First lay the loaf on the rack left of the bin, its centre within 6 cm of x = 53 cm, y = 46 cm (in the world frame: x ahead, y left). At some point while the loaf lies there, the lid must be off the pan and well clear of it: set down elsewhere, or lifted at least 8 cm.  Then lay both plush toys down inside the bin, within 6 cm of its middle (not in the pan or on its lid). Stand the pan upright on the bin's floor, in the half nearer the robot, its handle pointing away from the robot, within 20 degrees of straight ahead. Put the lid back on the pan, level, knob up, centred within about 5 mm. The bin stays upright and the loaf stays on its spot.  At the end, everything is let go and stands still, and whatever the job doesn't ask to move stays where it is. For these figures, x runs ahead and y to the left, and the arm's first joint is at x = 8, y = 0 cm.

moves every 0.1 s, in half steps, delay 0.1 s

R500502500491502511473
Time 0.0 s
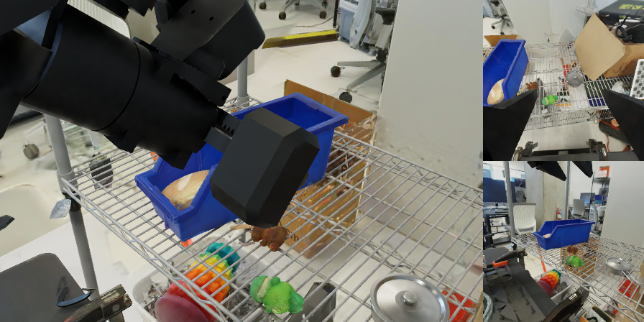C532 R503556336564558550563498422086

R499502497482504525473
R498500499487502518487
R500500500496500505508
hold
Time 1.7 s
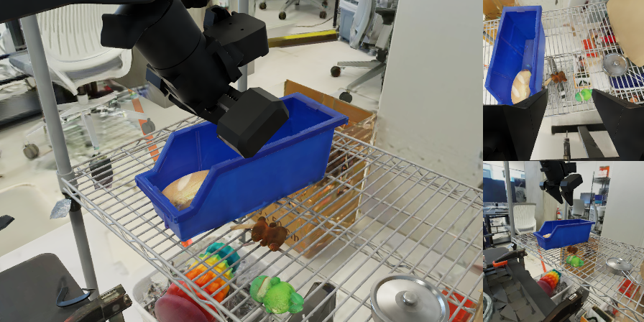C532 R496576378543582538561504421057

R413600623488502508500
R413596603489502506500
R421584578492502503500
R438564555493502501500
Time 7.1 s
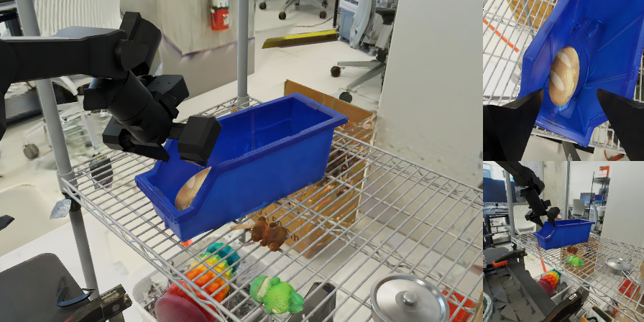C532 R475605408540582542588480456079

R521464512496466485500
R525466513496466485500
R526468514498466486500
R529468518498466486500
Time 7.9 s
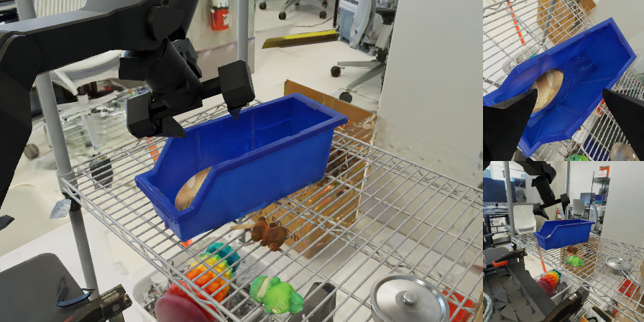C532 R484593413533577554593463497085

hold
hold
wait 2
R501500503499496497500
R505500509500490491500
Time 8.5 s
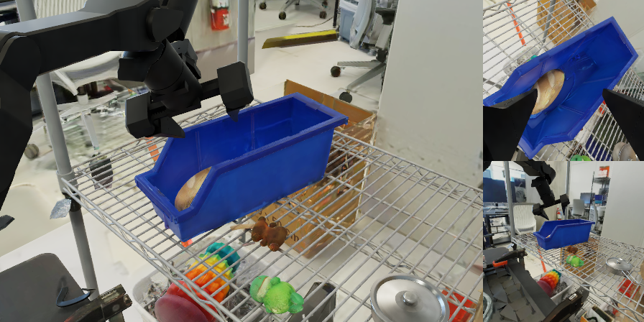C532 R484593413533578554593464496085

R511500518499482484500
R515500529499474478500
R517502536497470472500
R520500538497466468500
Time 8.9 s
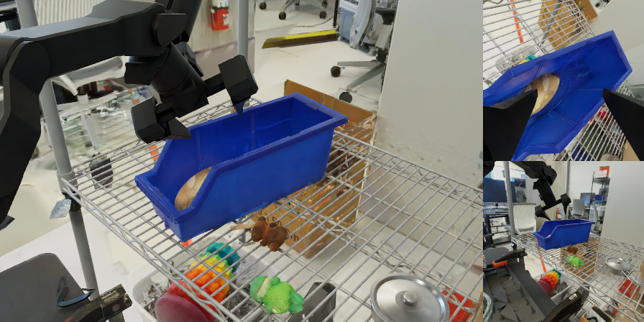C532 R487594417534574558588453509085

R522498539497466463500
R520498538497466463500
R519498535496470465500
R515498531496474470500
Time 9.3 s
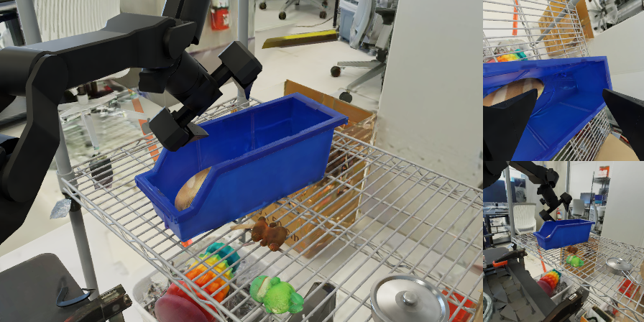C532 R492594424536568565570435530085

R512498521497482477500
R508498512499488487500
R504498506500496496500
hold
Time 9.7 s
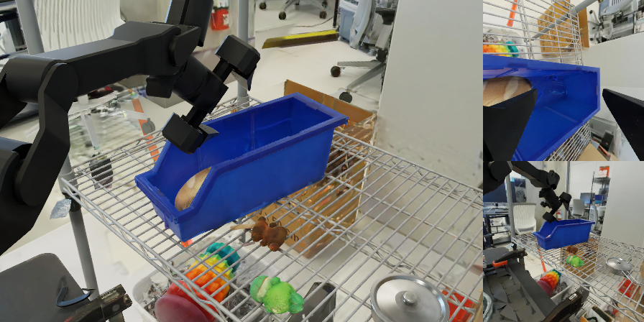C532 R494594428537564568556427538085

hold
hold
hold
R511538514499498497500
R532610536
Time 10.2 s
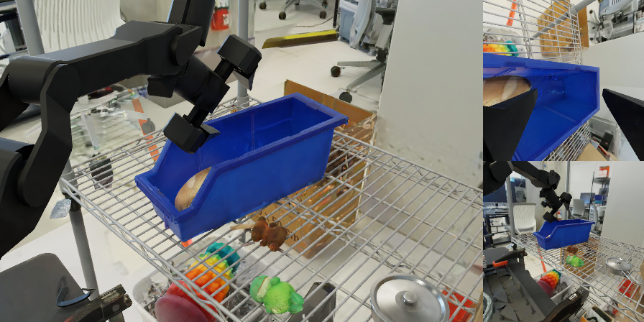C532 R495595428537564568556427538085

R539632540
R524576520
R506512505
R499490502
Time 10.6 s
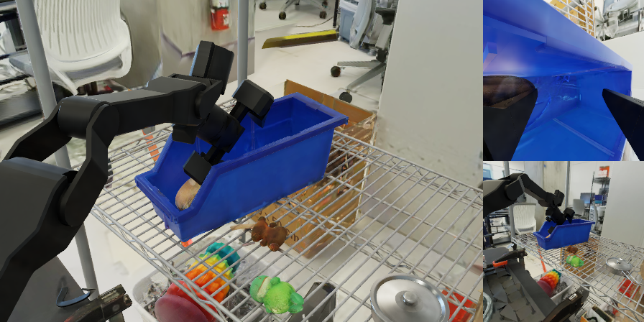C532 R500614433537564567556427540085

hold
hold
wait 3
R495502496498500499500
R491506491495498502500
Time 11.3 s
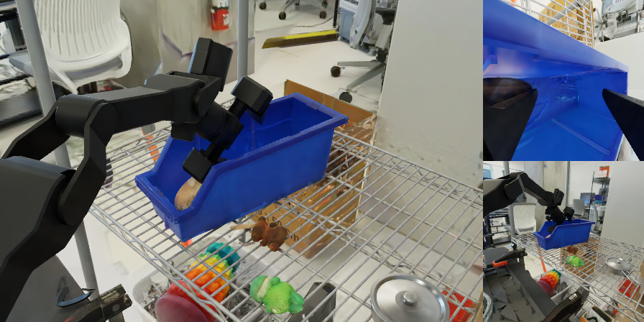C532 R500613433537564567556427539085

R490510489494500504500
R494506493
R493504492
R493504492497500501500
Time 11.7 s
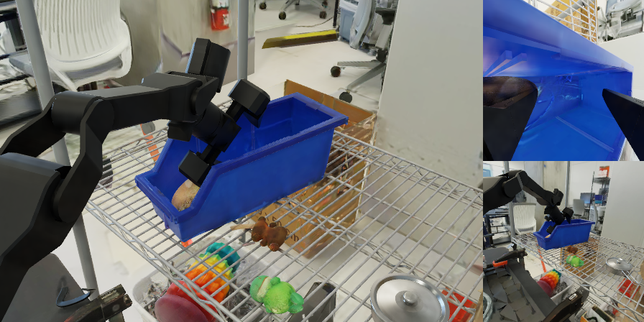C532 R498614431535566566556429542085

R493502492
R494500493
R496502494499500502500
R501486498
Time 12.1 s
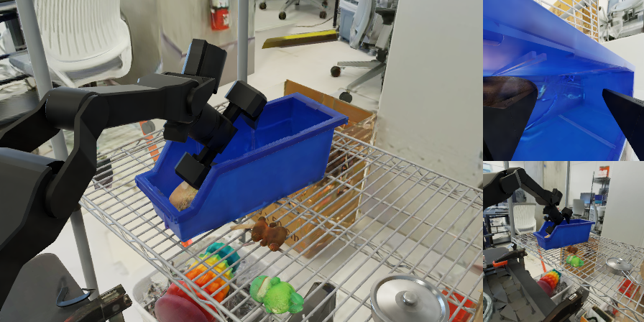C532 R497614429535567565557429542085

R502470501
R504476502
R500492500
hold
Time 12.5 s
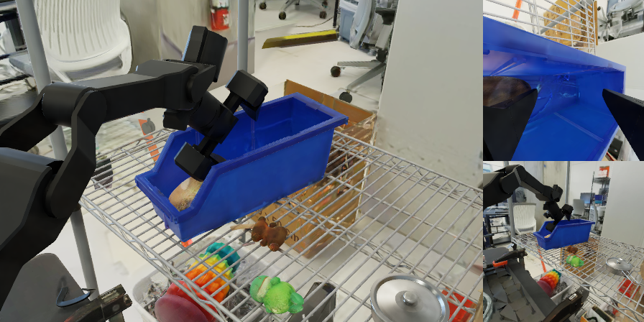C532 R497610430535567565557429542085

R500504500
hold
hold
hold
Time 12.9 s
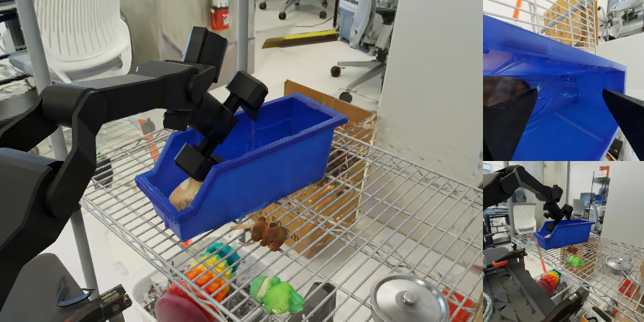C532 R497610430535567565557430542085

hold
R494492493503504503500
R491484487503510508500
R482472477505520513500
R477460472508526517500
R475456469509530519500
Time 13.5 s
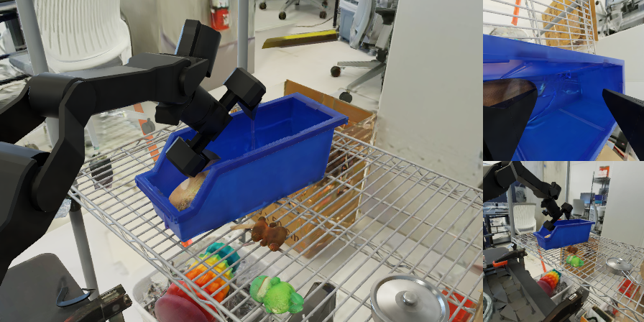C532 R494606427537568564565432535085

R475458469509530519500
R472460470510530518500
R471462472510530518500
R473464472509530519500
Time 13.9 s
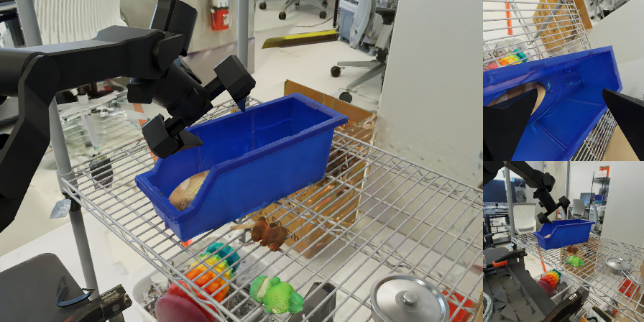C532 R488597422541569560578440515085

R472466474509530519500
R471466476510530518500
R469466477510530518500
R469468477509528519475
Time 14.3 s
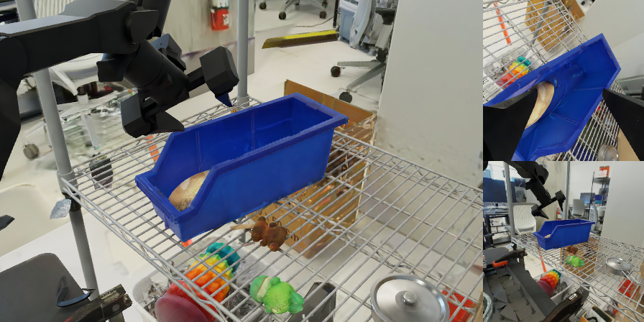C532 R482590417545570555586449494086

R471468478509530519475
R472470480510530518488
R469472481508530517509
R483484490504518511500
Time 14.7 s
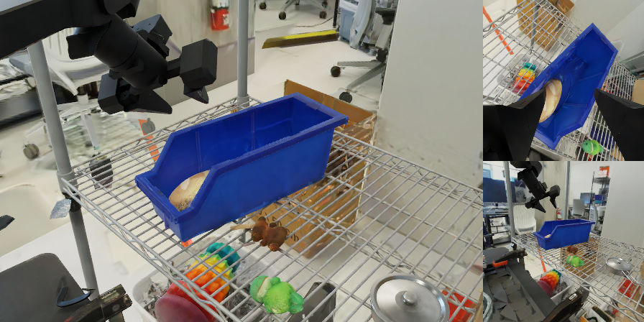C532 R476584414547573550588461473062

R494494495501506503500
hold
hold
hold
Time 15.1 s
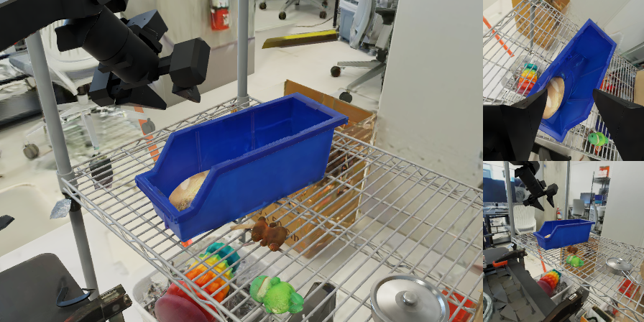C532 R474583413548574548587464467059

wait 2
R501502498501502503500
R502514496503510508500
R498528495504518515500
R497542492503526521500
R496552489505532528500
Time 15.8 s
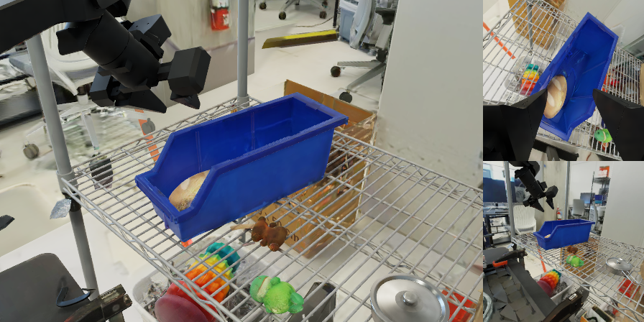C532 R474585412547575545586470459059

R495558487506538531500
R494558484505540528500
R494556484503540528500
R494552484504538526500
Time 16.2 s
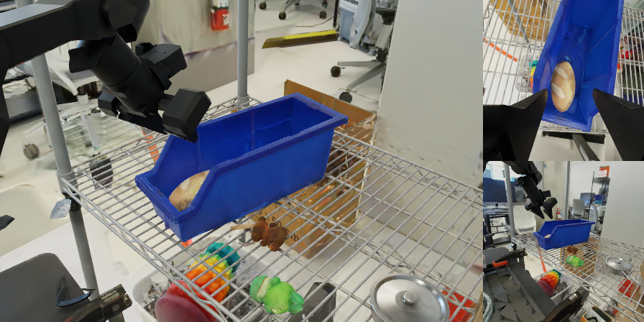C532 R473596410543583536576487437059

R496544485503534521500
R497534488501528516500
R497520492500518509500
R499508497500508504500
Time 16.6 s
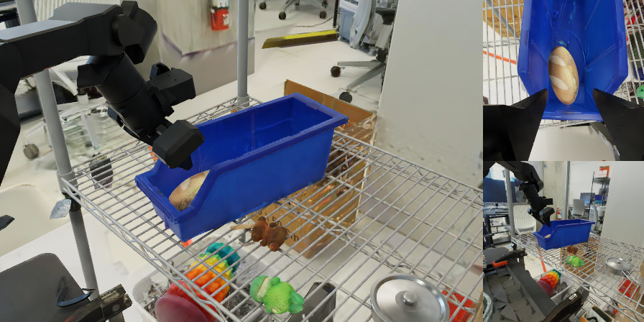C532 R472603407540587528561498421059

R500504500
hold
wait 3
R500526504499498502500
R502582510498494505500
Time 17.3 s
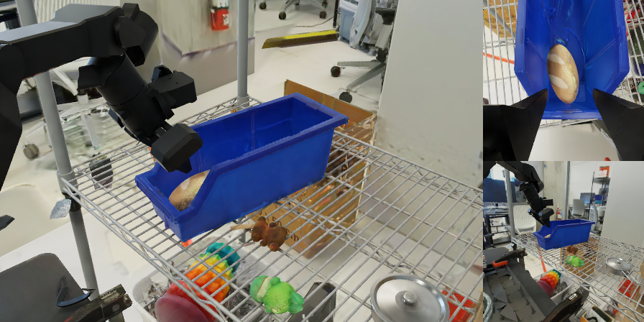C532 R472604407539588528560499420059

R501622507498492510500
R501610498498492510500
R499552497500496504500
R502508501
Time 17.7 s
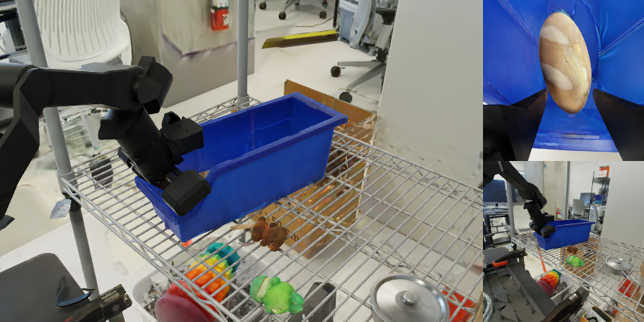C532 R472623407533590528563501423059

hold
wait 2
R498500499500500500495
R498500499498500499495
R498500499498500499492
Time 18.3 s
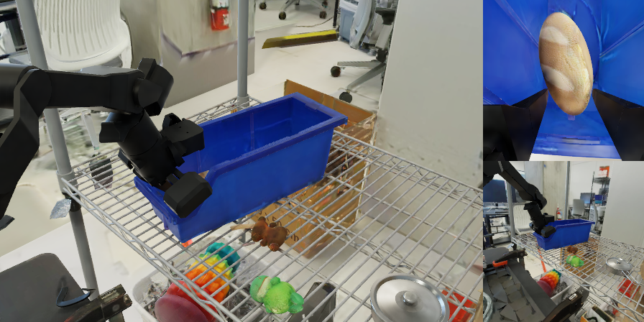C532 R472624407533590529564501423055

R500500500500500500492
R500502500499500502495
R500500500500500500492
R500500500500500500495
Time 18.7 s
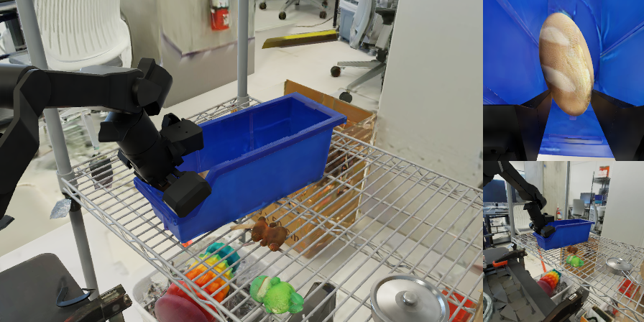C532 R472624407533590528564501423046

R500498500500500500495
R501488498500500500492
R502476501500500500495
R504464500503500497495
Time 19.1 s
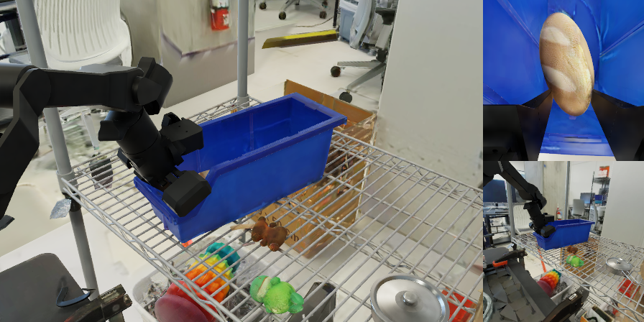C532 R472623407533590528564501423045

R511454500506502496495
R513430501510504492506
R514406504517504488500
R504394511519502487500
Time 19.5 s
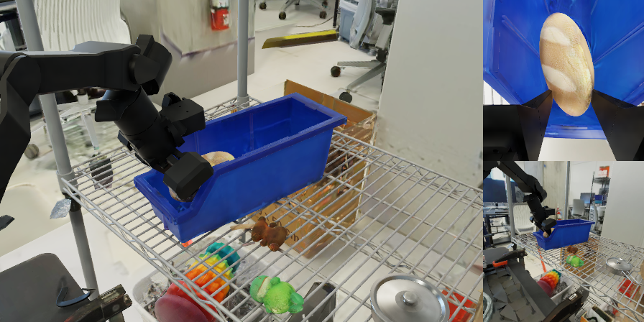C532 R474612407537588532562502422045

R493396516519498487500
R476402524518494489500
R466404531520494489500
R455412537519492491500
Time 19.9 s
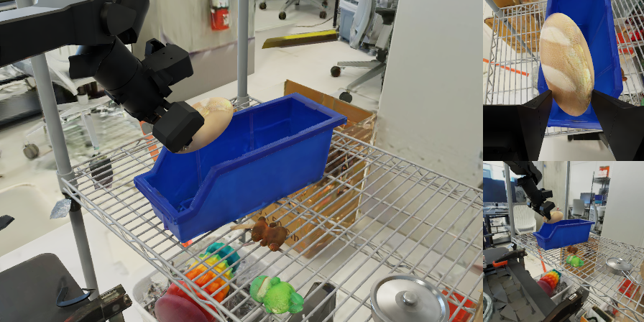C532 R472591412543579544564507424045

R447418540519490493500
R467454525511492496500
R490488507
R504502500
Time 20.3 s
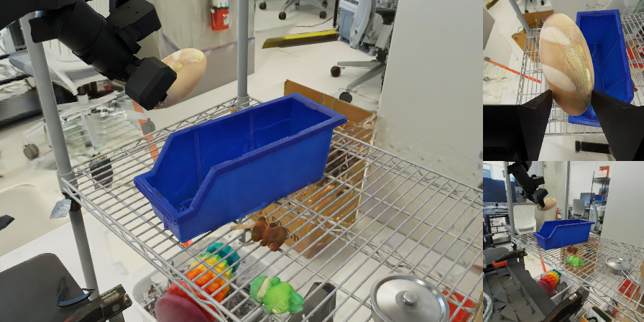C532 R464578418543572554569512428045

hold
hold
hold
hold
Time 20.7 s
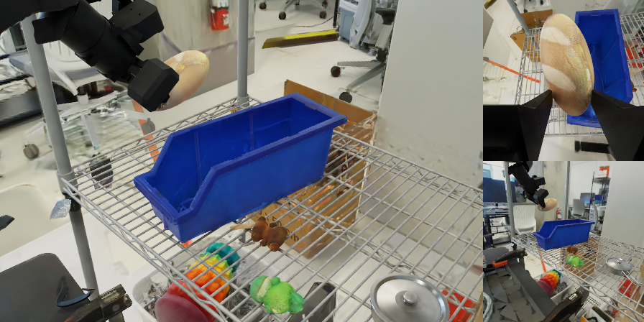C532 R464579418543573553569512428045

R471556520492492503500
R406682552473470507500
R347790556456454511500
R394702526468468507500
R433622503480480504500
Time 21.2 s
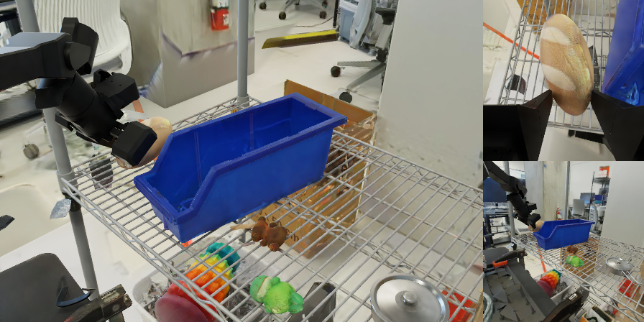C532 R444617424529584545582502442045

R477542503495492502500
R484522501
R496504498
hold
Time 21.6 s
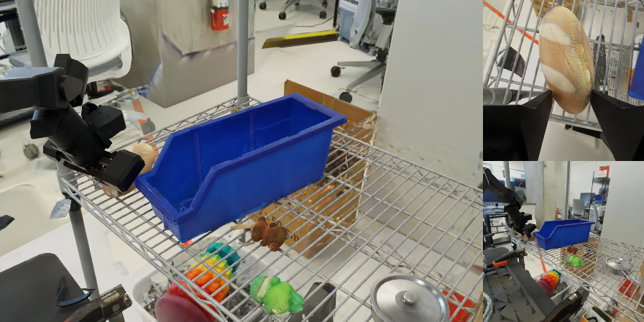C532 R439626425526587543585501447045

hold
hold
hold
R499500502500500500522
R502500501500500500522
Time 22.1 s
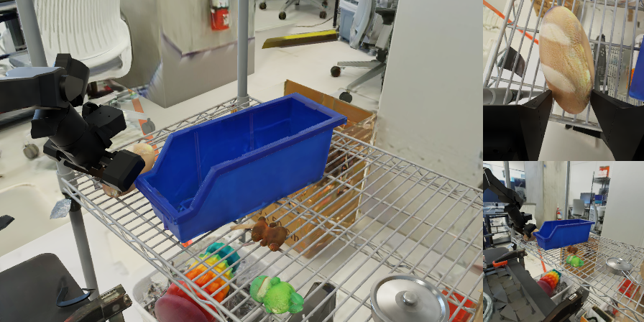C532 R439626425526587543585501447049

R500500500500500500513
hold
hold
hold
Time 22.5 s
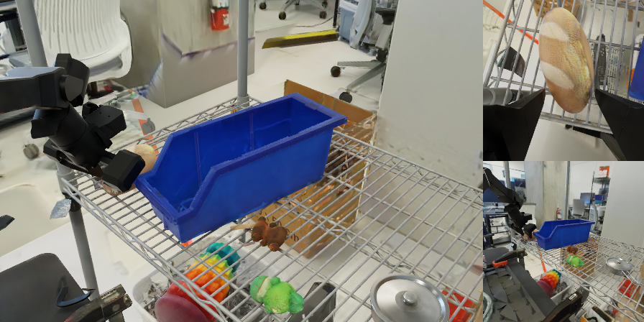C532 R439626425526587543585501447065

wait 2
R496484489504494502500
R492468479505488502500
R502436461512478503500
R512414450515472505500
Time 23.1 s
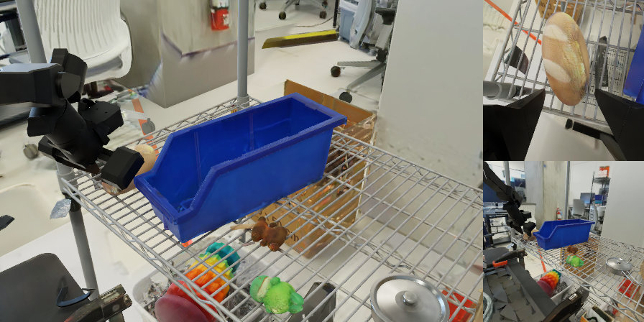C532 R438621421522586546588503452065

R536410450517472506471
R547412453515472505471
R560418459515474505484
R569422463514476504506
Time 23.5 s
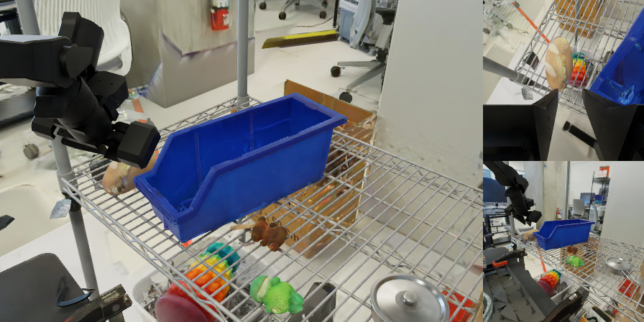C532 R445602412508581559595512470033

R576426469511480505500
R581428471512482503500
R549458485507488503500
R513486495
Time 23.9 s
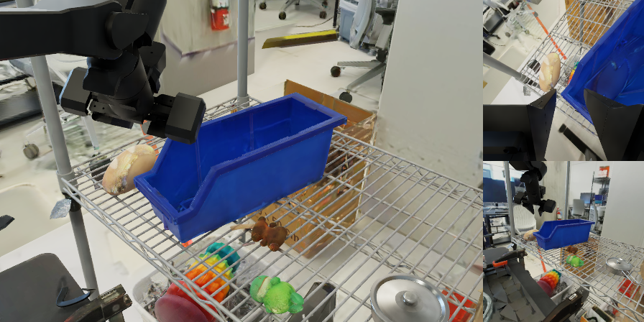C532 R460588406497575566597517484036

R496502500
hold
hold
hold
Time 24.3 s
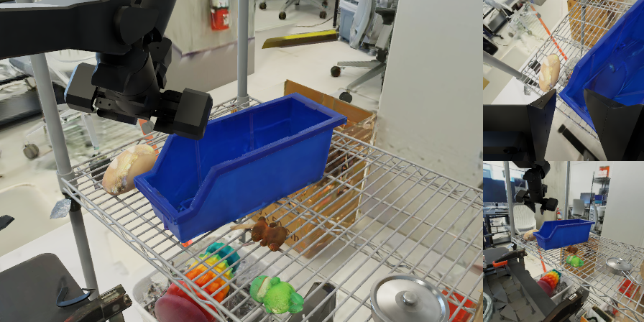C532 R461587406496575566597518486036

hold
R516506499499504497500
R560516490497512497500
R616532476496522494500
R671544457493532490500
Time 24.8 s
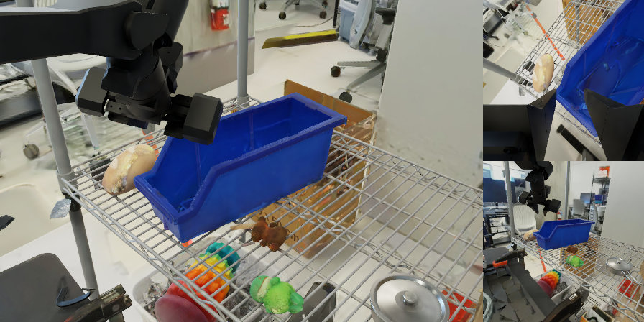C532 R468589405500576565597517480036

R703554430492540490500
R720560402489544491500
R719566375486544492500
R703564357486544492500
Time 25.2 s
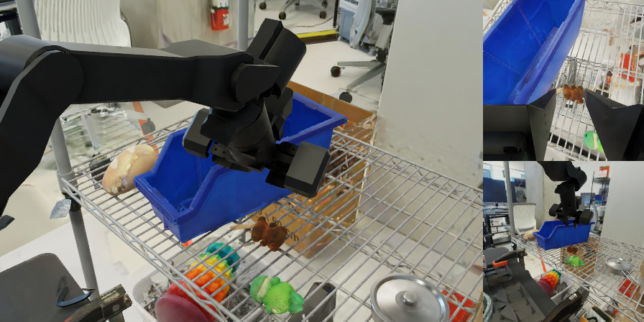C532 R509601389523579556588508453036

R676560349487540494500
R641550358489534495500
R600540385492526499500
R559522428495516498500
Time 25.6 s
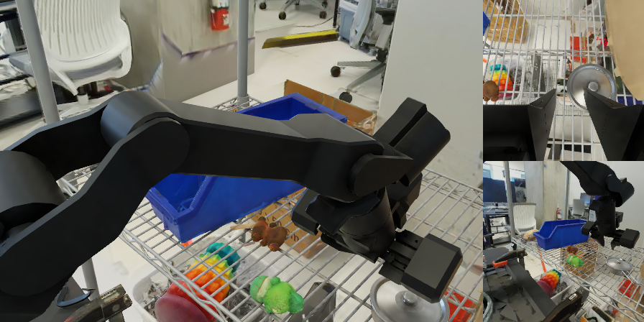C532 R543613359539583541573500432036

R521510472498506499500
R504500495
hold
hold
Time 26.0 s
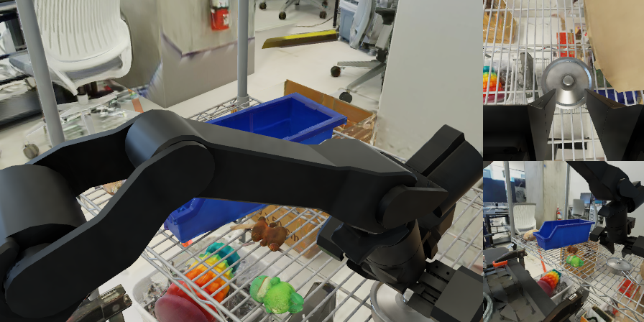C532 R547615353541583538570499428036

hold
R510516511
R528550526
R531562527
R517538516
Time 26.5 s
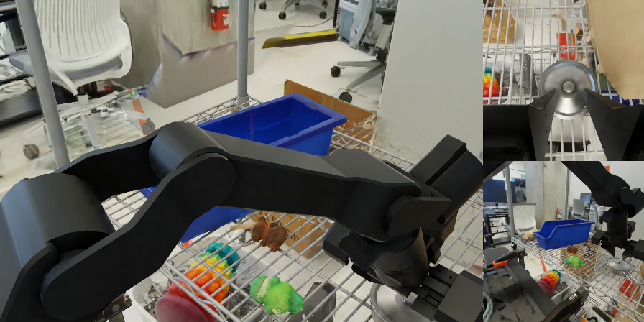C532 R551621356541583538570499429036

R505508504
hold
hold
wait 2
R501500498500500500464
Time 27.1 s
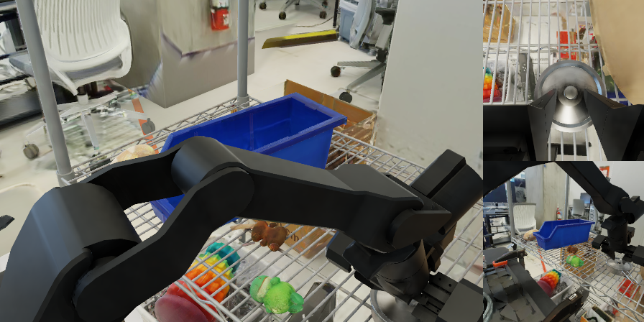C532 R552624357540583538570499429036

R501500498500500500464
R500502500500500500479
R500500500500500500486
R500500500500500500486
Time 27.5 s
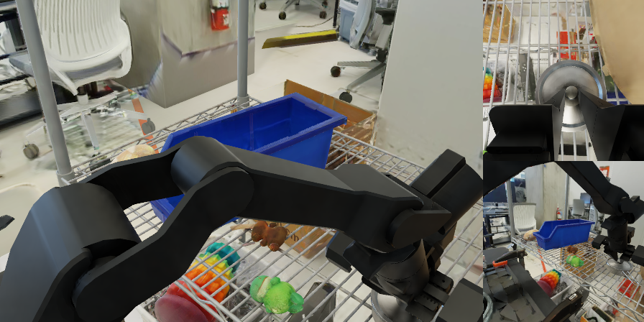C532 R552624357540583538570499429014

R500500500500500500486
R500490500
R500480500
R498472514502502496490
R493470530502502495490
R485456552506500492490
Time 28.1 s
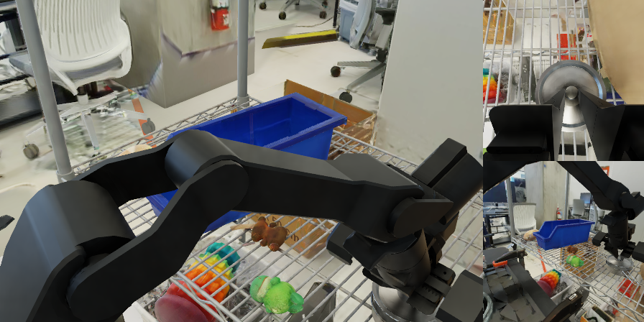C532 R551620359542582538570498428014

R482442569508500488490
R480434577508502488490
R480436579508502488490
R488462545505500494490
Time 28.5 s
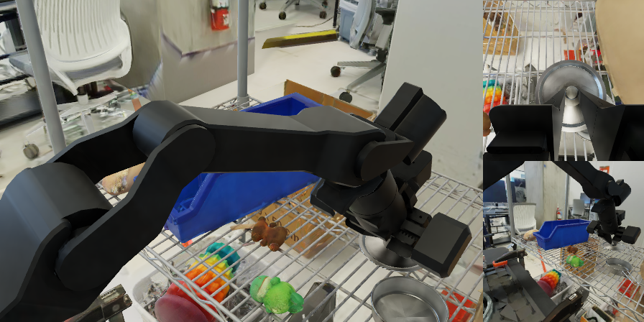C532 R548609373548577542569496428014

R498490514
R503502497
hold
hold
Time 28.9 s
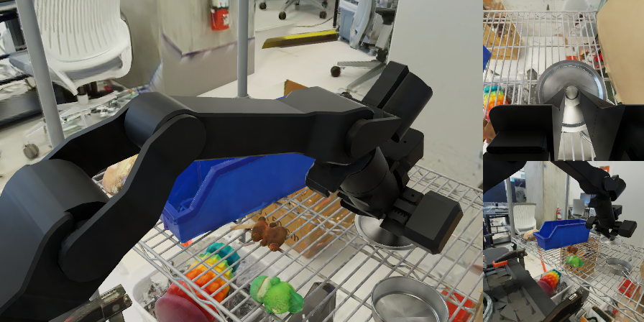C532 R548607376549576542569496427014

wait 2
R481548522498494505490
R442640559488484517490
R426668565486480520490
R452602533490488513490
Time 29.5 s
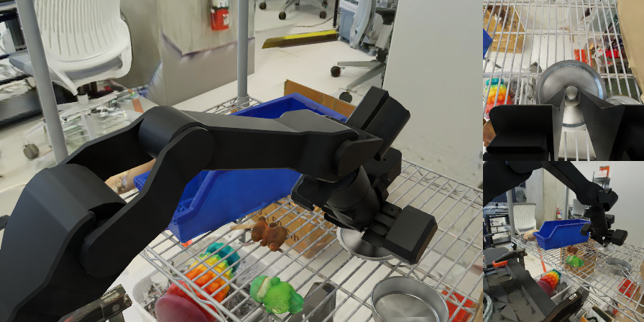C532 R540622383541581542574497432014

R491522505
R503496497
hold
hold
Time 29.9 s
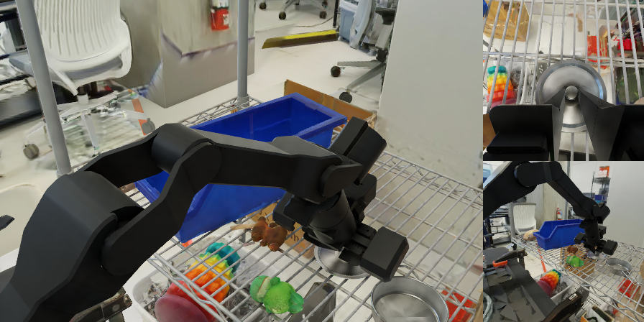C532 R537630385537583541576499435014

hold
hold
R500500500500500500516
R500500500502500501516
R501500498500500500516
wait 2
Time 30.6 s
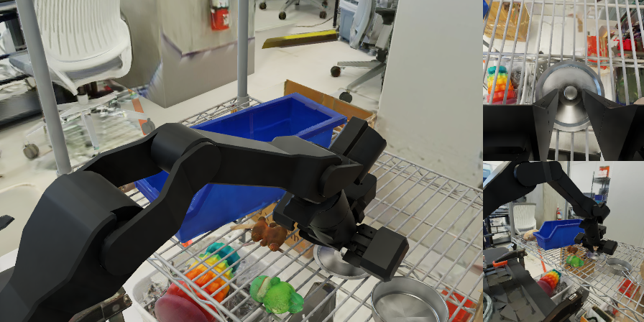C532 R537630385537583542576499435031

hold
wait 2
R502490501
R500480500
R499482497500494500500
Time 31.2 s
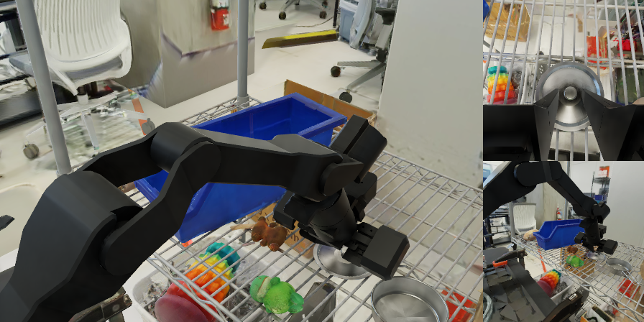C532 R537629385537583542576499435030

R496490494498488499500
R495490487496476498500
R493484481495468498500
R492480479495464498500
